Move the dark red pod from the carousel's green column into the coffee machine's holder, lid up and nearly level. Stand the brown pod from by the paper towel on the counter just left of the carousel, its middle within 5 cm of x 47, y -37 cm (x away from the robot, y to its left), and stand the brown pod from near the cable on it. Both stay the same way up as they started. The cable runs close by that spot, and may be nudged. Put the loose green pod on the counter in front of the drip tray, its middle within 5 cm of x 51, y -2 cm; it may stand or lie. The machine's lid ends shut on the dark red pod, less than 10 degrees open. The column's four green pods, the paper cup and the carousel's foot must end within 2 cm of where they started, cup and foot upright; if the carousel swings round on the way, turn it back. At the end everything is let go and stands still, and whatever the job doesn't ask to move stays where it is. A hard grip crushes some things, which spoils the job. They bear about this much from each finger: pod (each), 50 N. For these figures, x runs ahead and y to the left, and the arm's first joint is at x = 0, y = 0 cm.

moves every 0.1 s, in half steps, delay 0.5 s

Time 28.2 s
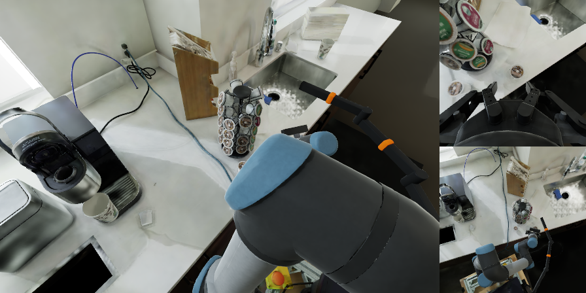C554 R566681375488586549597500525068

R502514520
R504518528
R504516525
R503516527
R503516527
R503516527
R504516528
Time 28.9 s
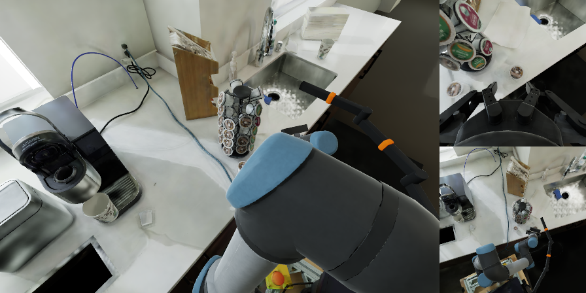C554 R567681376487587549597500525068

R503514527
R501512522
R500512519
R500512516
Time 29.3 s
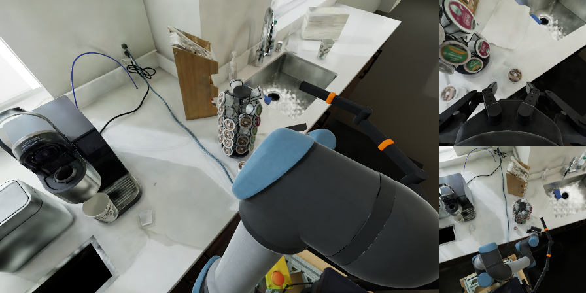C554 R567684379487587548597500525068

R500512516
R500512516
R498512515
R499512513
